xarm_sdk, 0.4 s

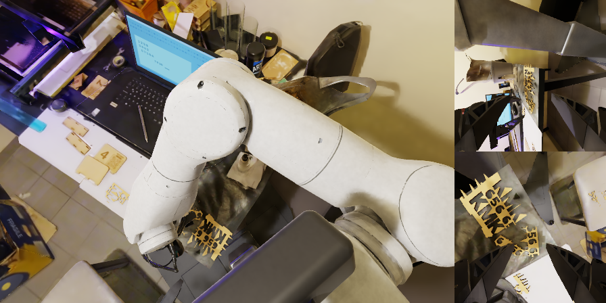R 230 115 54, 0 0 -100, 18 98 0, 59. L 86 193 66, 32 -84 -43, -16 40 -90, 88. Camera 113 7 848, 26 -19 -95, -59 -81 0
right.set_servo_cartesian([230.2, 115.0, 53.7, 180.0, 0.0, 169.5])
right.set_gripper_position(563)
left.set_servo_cartesian([85.6, 192.9, 65.9, -115.5, -0.2, -158.9])
left.set_gripper_position(832)

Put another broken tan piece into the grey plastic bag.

right.set_servo_cartesian([231.7, 115.4, 39.7, 179.9, 0.0, 169.3])
right.set_gripper_position(559)
left.set_servo_cartesian([85.6, 192.9, 65.8, -115.5, -0.3, -158.8])
left.set_gripper_position(830)
